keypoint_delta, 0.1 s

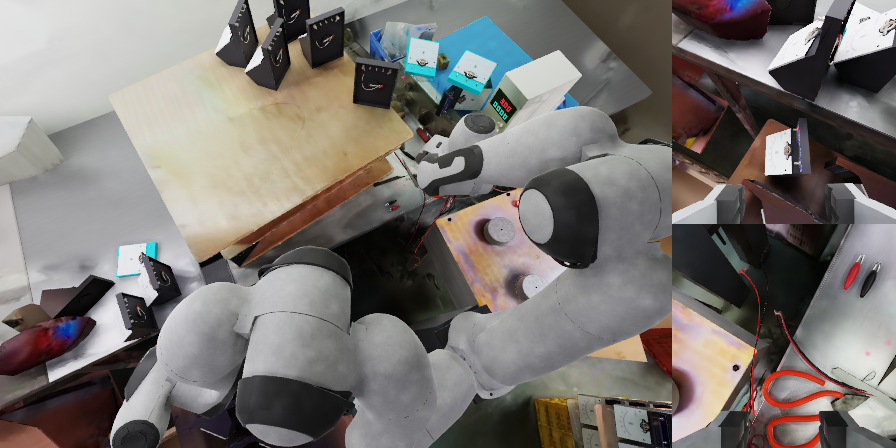R 319 919 461, 0 100 -1, -80 1 59, 39. L -426 889 -76, -36 90 25, 59 1 81, 46. Camera 1014, 0 94 33, 100 0 0

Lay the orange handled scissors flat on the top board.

R499508504504499500496499504 L513498500507501503503503495
